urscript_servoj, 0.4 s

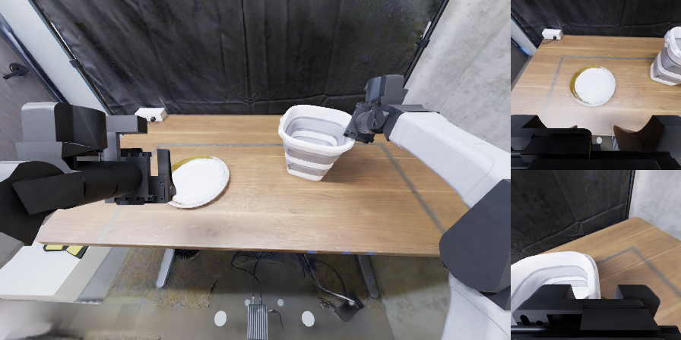R joints 0 126 116 -25 12 20, 601 -272 171, 80 -21 -56, -36 -92 -17, 19. L joints 1 74 72 -42 0 0, 336 255 214, 72 0 -69, 2 -100 1, 74. Camera 100 25 544, 68 3 -73, 2 -100 -2
servoj([-0.0024, 2.1919, 2.0296, -0.4450, 0.2143, 0.3550]) # right
rq_move(188) # right
servoj([0.0158, 1.2847, 1.2541, -0.7377, 0.0082, -0.0052]) # left
rq_move(0) # left

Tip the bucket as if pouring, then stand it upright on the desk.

servoj([-0.0017, 2.2014, 2.0241, -0.4508, 0.2021, 0.3742]) # right
rq_move(54) # right
